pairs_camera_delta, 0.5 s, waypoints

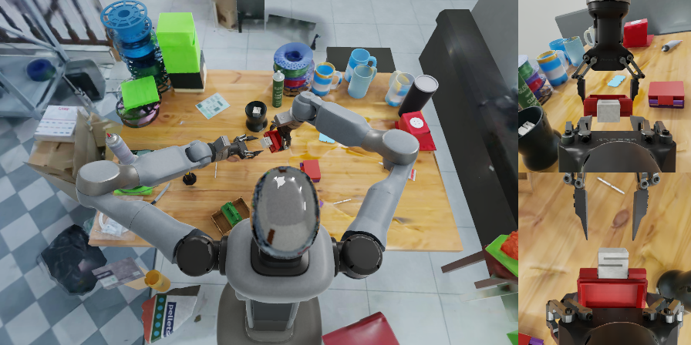R 68 -137 1335, -33 34 88, -39 -90 20, 94. L 1 -118 1277, 75 -18 64, 39 90 -20, 59. Camera 1229, -1 -48 -88

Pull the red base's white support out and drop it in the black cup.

R: position x=+0 y=+0 z=+0 grip=-41 | L: position x=+19 y=-8 z=+16 rotation rx=+0.8 ry=+0.6 rz=+0.0 grip=-40
